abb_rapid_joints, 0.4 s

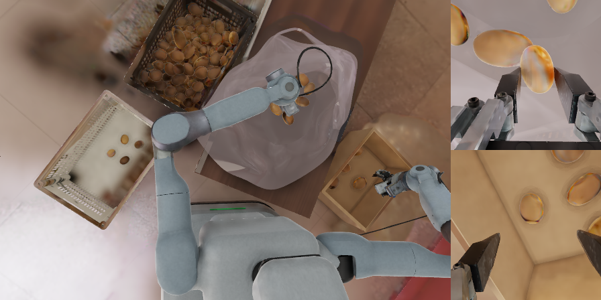R joints -67 -18 -26 86 -16 28 -31, 132 -695 247, -16 -13 -98, 89 42 -20, 76. L joints -16 -86 57 -72 16 9 72, 537 -168 361, 21 -22 -95, -48 82 -30, 31. Camera 308 200 1468, -1 -15 -99, -2 -99 15
T_ROB_R: MoveAbsJ [-67.0,-18.1,-26.3,86.0,-16.2,27.9,-31.2], vmax, fine, tool0;
T_ROB_R: g_MoveTo 76.4;
T_ROB_L: MoveAbsJ [-16.2,-85.8,56.9,-71.6,15.6,9.1,72.3], vmax, fine, tool0;
T_ROB_L: g_MoveTo 30.6;

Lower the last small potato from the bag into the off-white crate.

T_ROB_R: MoveAbsJ [-66.8,-18.6,-26.1,86.5,-15.8,28.0,-31.6], vmax, fine, tool0;
T_ROB_R: g_MoveTo 76.9;
T_ROB_L: MoveAbsJ [-18.9,-85.3,58.7,-72.4,12.5,9.7,71.6], vmax, fine, tool0;
T_ROB_L: g_MoveTo 0.0;
